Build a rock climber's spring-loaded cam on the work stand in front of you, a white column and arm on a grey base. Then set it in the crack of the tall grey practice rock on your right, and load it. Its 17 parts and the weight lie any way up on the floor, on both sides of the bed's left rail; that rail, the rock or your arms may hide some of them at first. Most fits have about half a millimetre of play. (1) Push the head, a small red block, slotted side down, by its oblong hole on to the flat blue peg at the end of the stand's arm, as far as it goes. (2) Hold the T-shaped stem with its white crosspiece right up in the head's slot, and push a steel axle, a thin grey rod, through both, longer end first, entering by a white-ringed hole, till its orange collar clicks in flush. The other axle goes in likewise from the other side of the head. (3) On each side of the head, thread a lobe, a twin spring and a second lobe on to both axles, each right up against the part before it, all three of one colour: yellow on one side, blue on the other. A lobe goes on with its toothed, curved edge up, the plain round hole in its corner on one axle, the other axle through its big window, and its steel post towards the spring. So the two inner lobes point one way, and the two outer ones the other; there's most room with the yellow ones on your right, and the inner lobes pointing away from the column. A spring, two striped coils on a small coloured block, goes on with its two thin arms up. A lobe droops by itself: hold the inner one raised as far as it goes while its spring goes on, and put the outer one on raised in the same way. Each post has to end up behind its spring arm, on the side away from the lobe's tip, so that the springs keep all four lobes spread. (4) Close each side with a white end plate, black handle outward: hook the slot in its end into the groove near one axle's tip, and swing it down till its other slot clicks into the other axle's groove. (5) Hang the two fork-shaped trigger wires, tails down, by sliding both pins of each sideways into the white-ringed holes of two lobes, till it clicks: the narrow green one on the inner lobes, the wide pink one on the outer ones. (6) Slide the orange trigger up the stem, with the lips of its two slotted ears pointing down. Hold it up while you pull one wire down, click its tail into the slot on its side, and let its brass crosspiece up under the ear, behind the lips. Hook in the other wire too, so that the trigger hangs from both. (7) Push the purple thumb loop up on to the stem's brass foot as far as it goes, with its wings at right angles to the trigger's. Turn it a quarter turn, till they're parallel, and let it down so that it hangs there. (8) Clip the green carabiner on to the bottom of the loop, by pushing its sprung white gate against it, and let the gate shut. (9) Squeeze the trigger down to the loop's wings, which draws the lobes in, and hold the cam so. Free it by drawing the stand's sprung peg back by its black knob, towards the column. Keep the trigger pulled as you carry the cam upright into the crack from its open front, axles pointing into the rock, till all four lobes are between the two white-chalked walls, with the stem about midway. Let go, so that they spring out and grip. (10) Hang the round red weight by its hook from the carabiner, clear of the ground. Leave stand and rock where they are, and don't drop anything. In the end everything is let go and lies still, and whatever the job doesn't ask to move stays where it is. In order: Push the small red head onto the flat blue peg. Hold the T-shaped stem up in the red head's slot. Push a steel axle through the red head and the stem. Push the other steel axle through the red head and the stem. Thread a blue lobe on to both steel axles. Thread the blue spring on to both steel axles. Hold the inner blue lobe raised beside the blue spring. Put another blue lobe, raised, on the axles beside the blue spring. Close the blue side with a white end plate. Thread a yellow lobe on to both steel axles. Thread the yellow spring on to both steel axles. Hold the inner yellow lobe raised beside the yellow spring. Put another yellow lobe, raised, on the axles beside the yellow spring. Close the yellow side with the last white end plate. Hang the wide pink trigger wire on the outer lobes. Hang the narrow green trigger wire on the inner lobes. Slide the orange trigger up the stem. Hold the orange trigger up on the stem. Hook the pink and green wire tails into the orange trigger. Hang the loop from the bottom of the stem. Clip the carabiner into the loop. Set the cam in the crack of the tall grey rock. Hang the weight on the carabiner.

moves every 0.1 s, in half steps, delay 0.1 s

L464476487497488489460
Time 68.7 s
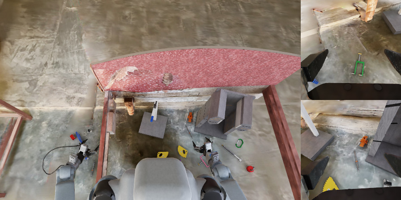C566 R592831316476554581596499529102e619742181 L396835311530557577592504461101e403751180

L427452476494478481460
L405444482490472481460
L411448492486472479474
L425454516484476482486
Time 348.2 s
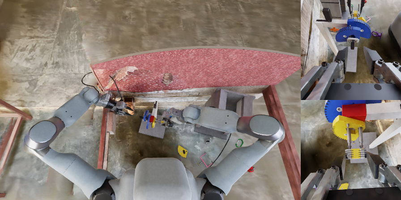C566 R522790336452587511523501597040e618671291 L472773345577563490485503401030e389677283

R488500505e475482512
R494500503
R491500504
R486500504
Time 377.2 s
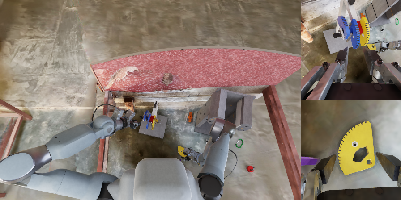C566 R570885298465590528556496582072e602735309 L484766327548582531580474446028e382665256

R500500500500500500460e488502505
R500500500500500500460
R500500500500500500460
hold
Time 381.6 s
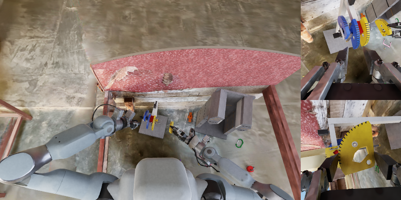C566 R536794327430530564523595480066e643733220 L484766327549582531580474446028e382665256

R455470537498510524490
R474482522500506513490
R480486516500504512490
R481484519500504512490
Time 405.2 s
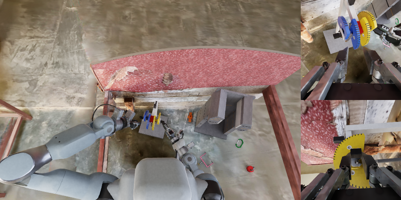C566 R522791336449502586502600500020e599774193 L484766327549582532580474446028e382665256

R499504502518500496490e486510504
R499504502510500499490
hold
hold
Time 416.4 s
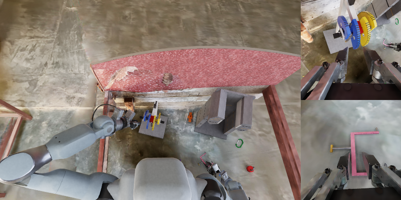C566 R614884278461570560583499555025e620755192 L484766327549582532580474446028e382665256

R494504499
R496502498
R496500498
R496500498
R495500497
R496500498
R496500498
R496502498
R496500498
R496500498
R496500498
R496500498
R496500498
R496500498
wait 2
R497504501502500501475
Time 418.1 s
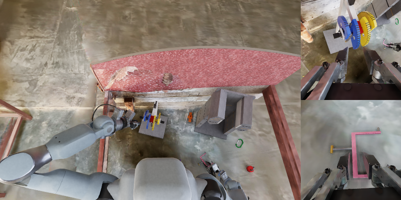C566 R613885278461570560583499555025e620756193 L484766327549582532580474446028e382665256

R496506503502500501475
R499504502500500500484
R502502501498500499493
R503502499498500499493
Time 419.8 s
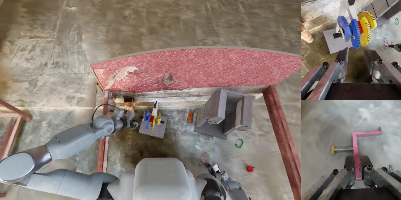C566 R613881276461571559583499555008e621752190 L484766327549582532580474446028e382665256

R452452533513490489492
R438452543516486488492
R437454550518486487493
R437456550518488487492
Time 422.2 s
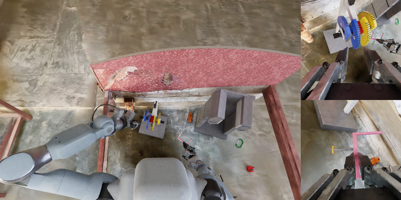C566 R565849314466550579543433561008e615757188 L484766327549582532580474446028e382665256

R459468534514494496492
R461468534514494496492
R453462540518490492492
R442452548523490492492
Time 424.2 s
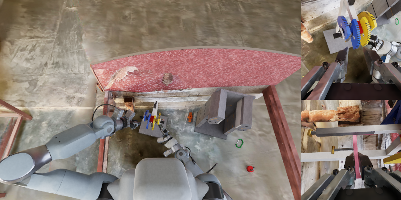C566 R514815344446501584498400500008e601782213 L484766327549582532580474446028e382665256

R497494501
R497494501
R499494502
R498494504
R496494503
R497494501
R497494501
R497494501
R498494504
R498494504
R499496502
R497496501
R497496501
R497496501
R499496502
R499496502
R499496502
R499496502
R499496502
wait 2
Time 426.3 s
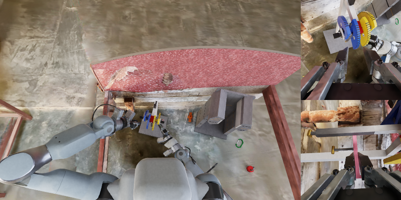C566 R514814344446501584499400500009e602782213 L484766327549582532580474446028e382665256

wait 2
R500494500
R500488500
R500488500
R503490499
R503488499
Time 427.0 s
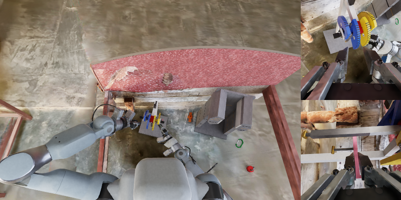C566 R513812344445500584499400500009e602782213 L484766327549582532580474446028e382665256

R503490499
R501490498
R501490498500502500492
R503490499
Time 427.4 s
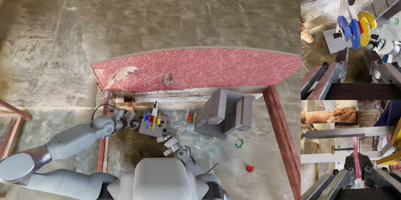C566 R513810344445500584499400500009e602781212 L484766327549582532580474446028e382665256

R503488499
R503488499
R503490499
R501490498
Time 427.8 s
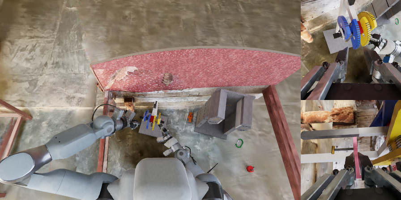C566 R513808344446500584499400499009e603781212 L484766327549582532580474446028e382665256

R501488498
R503488499
R503490499
R502488501
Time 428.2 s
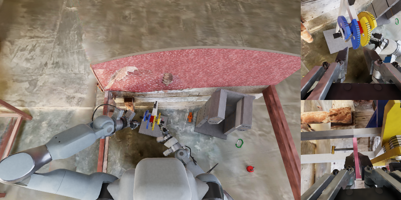C566 R513805344446500584499400499009e603780211 L484766327549582532580474446028e382665256

R502490501
R503488499
R503490499
R501490498
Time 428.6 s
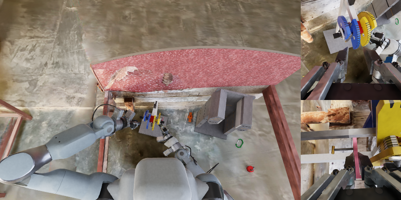C566 R513803344446500584499400500009e604780211 L484766327549582532580474446028e382665256

R503496499
hold
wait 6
R498502499
R497506501
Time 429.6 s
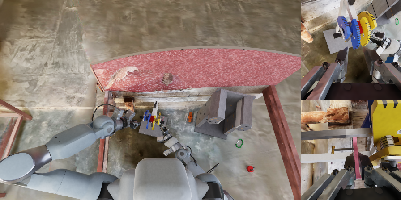C566 R513802344446500584499400500009e604780211 L484766327549582532580474446029e382665256

R493506501
R488504500
R483500502
R483500502
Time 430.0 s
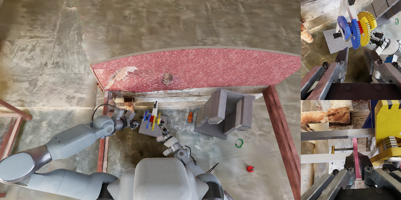C566 R512803344446500584499400500009e603780211 L484766327549582532580474446029e382665256

R483500502
R483500502
R481502501
R478502502
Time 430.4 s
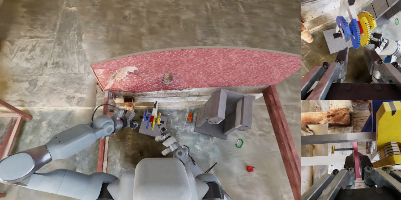C566 R510803345446500584499400499009e602781212 L484766327549582532580474446029e382665256

R486502501
R491502500
R495502497
R495502497
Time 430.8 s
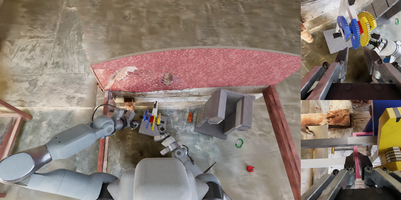C566 R508803345446500584499400499008e601782212 L484766327549582532580474446029e382665256

R496500498
hold
R496502498
R496502498
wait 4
R498500499500498500514
R498500499500498500512
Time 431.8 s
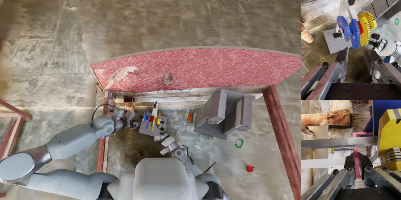C566 R508803345446500584499400499009e600782213 L484766327549582532580474446029e382665256

R500500500500500500510
hold
hold
hold
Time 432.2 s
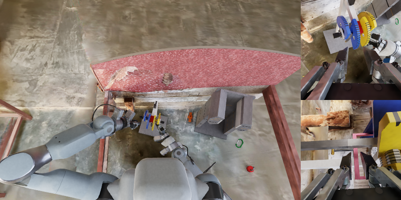C566 R508803345446500584499400499019e601782212 L484766327549582532580474446029e382665255

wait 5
R507500492 L476484498500500500531
R511500483 L450468496500500500531
R514500478 L438456501503498499523e482506420
R509498487 L461470504503498499507e506472451
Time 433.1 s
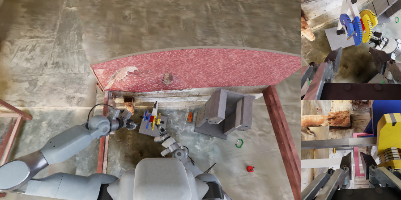C566 R509803343446500584499400499019e602781211 L478762326549582531579473445055e379668248

R509498487 L452480501
R514496483 L438484493
R516500479 L429478496e495506429
R517498477 L429488496502498496500e511482433
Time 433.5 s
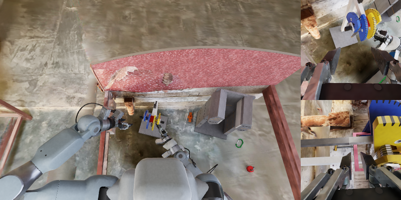C566 R511803340446500584499400499019e603779209 L469758325548582531580474445059e377669238

R518498476 L421500495
R519496474 L422508489
R511498483 L451502494e529456472
R516496475499496502500 L453506495502496496500e538442480
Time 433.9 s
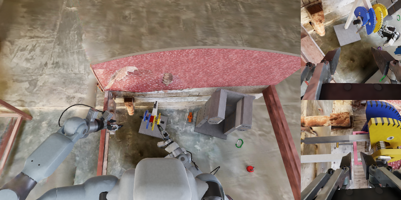C566 R514803335446500584499400500019e607775205 L454757323549581532579474445059e380666225

R525492463499494502500 L438516489
R532494454498494499500 L422524485501496498500
R519494469 L450510496e529462493
R522492464500494500500 L451512494e530460500
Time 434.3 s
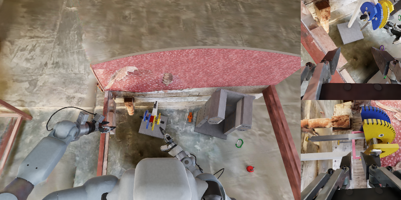C566 R519802328443501582499400500019e613769202 L443760321551579534579473445059e385659221

R530488448500490500500 L439520487503500499500
R541492438498488499500 L424526484
R524494461500492500500 L450514491
R524494461500494500500 L451516494503496499500
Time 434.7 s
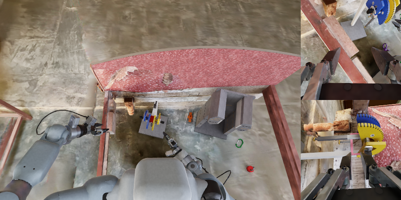C566 R524801319438501579499400500019e622759199 L432763319551578535579473445059e388655220

R531490446500492500500 L442522489505498498500
R540492435498488499500 L428532486505496498500
R525494459498492499500 L454520493
R509498487 L461528492503498499500
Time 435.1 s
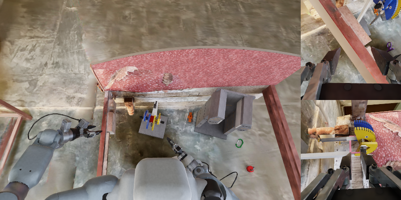C566 R531799309434501575499400500019e628749198 L421767317551577538579475445059e387656218

L456538490506500501500
L444552486506498501500
L450558487
L459564487504498500500
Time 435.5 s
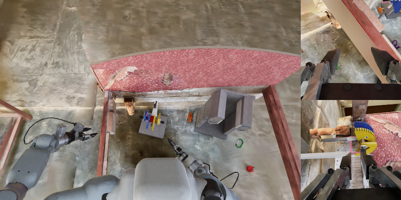C566 R531799308433501574499400501019e630747198 L412775315551575542580478444059e385659219

L463568489506498501500
L478544490
L484546491504500502500
L482558495505500503500
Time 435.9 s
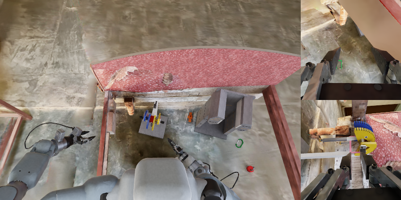C566 R531799308433501574499400501019e630746198 L406786314550574545580481443059e381664222

L480576487504498502500
L485548490
L490548490502500501500
L489560494505500503500
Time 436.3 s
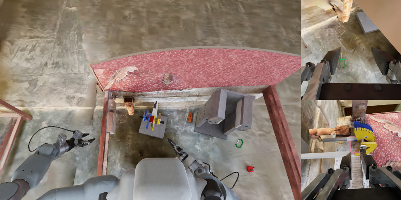C566 R531799308433501574499400501019e630746198 L403797312548574547581484443059e377670225

L488578489
L491550491502500501500
L490550493503498504500e489526521
L491562495504498505500e485536524
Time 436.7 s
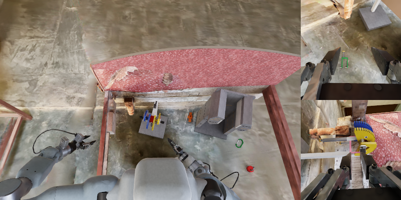C566 R531799308433501574499400501019e630746198 L401808311547573550581487443059e374678228

L497578489
L495550493502500501500
L492550493
L492562493505500503500
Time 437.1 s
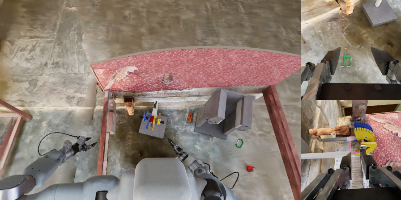C566 R531799308433501574499400501019e630746198 L400819310546573551581489443059e371685232

L495578488
L494552490
L492550493503498504500
L493562496504498505500
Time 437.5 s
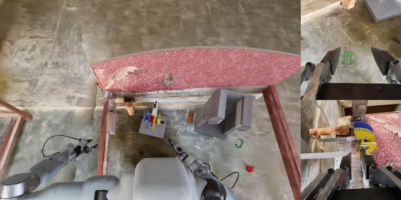C566 R531799308433501574499400501019e630746198 L399831309545572553582492443059e369695234

L500578487504500502500
L495550493
L493550492501498503500
L494562494503498504500
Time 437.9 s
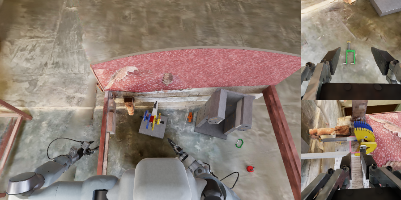C566 R531799308433501574499400501019e630746198 L399843308543571555582495443059e368705235

L501578489504500502500
L496550491
L490550493503500504500
L491562495
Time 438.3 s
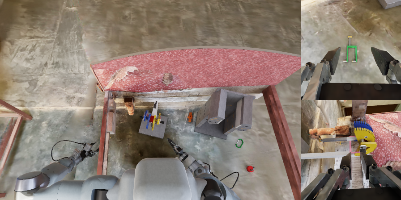C566 R531799308433501574499400501019e630746198 L398854307542571557582498443059e369716237

L500574491502498501500
L495550493
L493542492503500504500e508540489
L494538494e509540487
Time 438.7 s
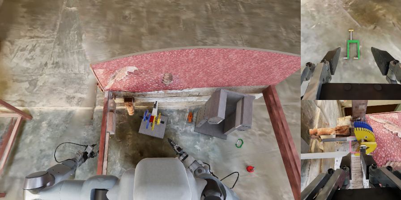C566 R531799308433501574499400501019e630746198 L398865306541570559582500443059e370726237

L499536497
L496528500502498501500
L496524500
L499520497
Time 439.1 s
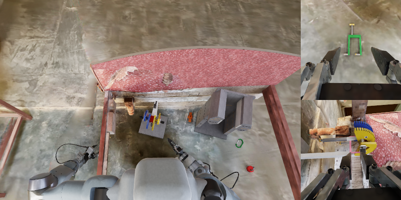C566 R531799308433501574499400501019e630746198 L397872306540570560583501444059e372732236

L499516497502500501500
L501516498
L502518496
L500516496
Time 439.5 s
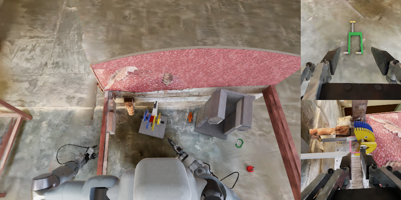C566 R531799308433501574499400501019e630746198 L397875306539569560583502444059e373736236

L501510498
L501506498e502508488
Le502506488
hold
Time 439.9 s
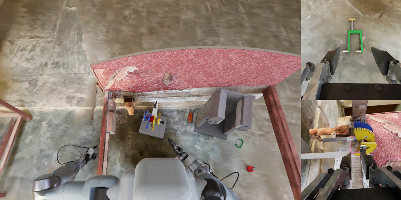C566 R531799308433501574499400501019e630746198 L397876305539569560583502444059e373738235

hold
hold
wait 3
L510516515501502503500
L519530524
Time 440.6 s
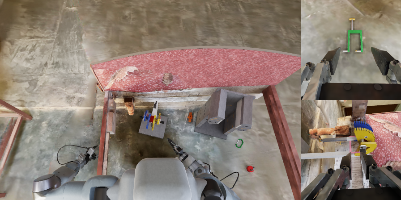C566 R531799308433501574499400501019e630746198 L397877305539569560583502444059e374738234

L523530533
L509518521
L504514518
L505514516
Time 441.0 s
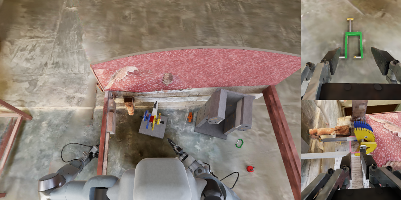C566 R531799308433501574499400501019e630746198 L401883309539570560582503443059e376745236

L511514517
L508510515e510520494
L503508511e508516493
L501508510
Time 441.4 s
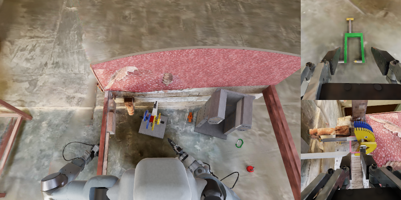C566 R531799308433501574499400501019e630746198 L403885312539570560582503443059e378748236

L502510508
L505508512
L503506511
L501502507
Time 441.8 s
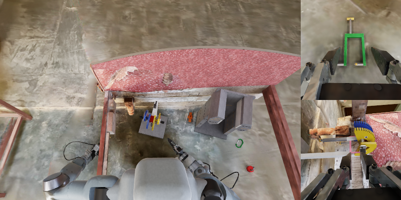C566 R531799308433501574499400501019e630746198 L404887313539570560582503443059e379750236

hold
hold
hold
L499500502500500500460
L499500502500500500460
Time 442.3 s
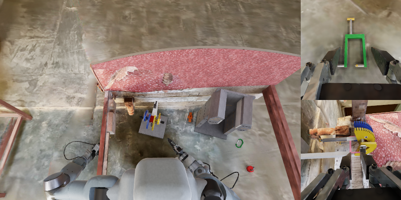C566 R531799308433501574499400501019e630746198 L404887314539570560582503443054e380751236

L500500500500500500460
L500500500500500500462
L500500500500500500462
L500500500500500500462
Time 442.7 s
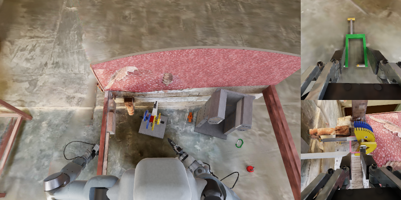C566 R531799308433501574499400501019e630746198 L404887314539570560582503443039e379751236

R486526497486492501500 L499484497
R473552495472484501500 L496470495
R468562496468482501500 L494456494
R468562496468482501500 L498452495
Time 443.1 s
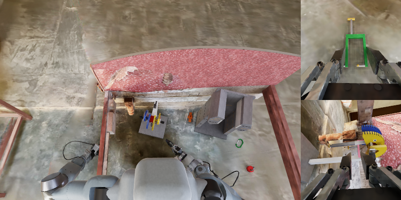C566 R528805307428510569499401514019e631747201 L403884313539570560582503443039e377747236

R470558497470482502500 L502440496498500499490
R471554498470482500500 L502430496496498500490
R482538499480488498500 L504442500
R484532500484490500500 L510442499498500499490
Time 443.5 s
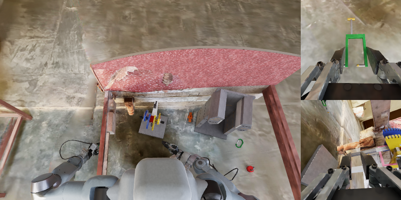C566 R522816307420523556497406535019e631752207 L401872313538571559583503444039e372734235

R481538497479488500500 L508434498496498500490
R479542500479488500500 L500422500
R486526501488494500500 L508448502
R487528500486494501500 L508452498496500500490
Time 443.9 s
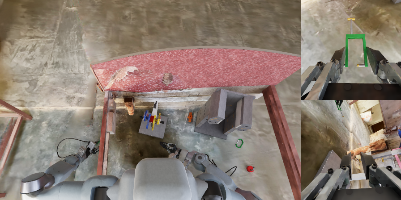C566 R519823306416530546494412546019e630756212 L401860313537573558583503444039e369721235

R481536497479490500500 L504438497493498501490
R479540500479488500500 L499420502
R486524501488492500500 L508448502
R486528501487492500500 L509450500497498501490
